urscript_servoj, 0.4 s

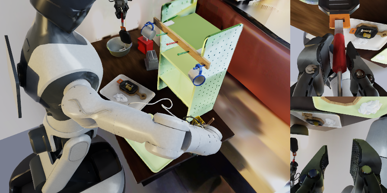R joints 28 -35 -69 -80 101 34 59, 334 -287 132, -19 73 -66, -93 -35 -12, 30. L joints -50 -60 99 -57 -88 10 -78, 446 473 326, -10 -15 -98, 62 -78 6, 15. Camera -40 -735 1077, 31 57 -76, 88 -47 0
servoj([0.4876, -0.6063, -1.2084, -1.3933, 1.7571, 0.6007, 1.0287]) # right
rq_move(192) # right
servoj([-0.8783, -1.0499, 1.7271, -1.0028, -1.5281, 0.1749, -1.3591]) # left
rq_move(223) # left

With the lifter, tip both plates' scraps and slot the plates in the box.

rq_move(191) # right
servoj([-0.8958, -1.1225, 1.6850, -1.0653, -1.4165, -0.0239, -1.2941]) # left
rq_move(255) # left
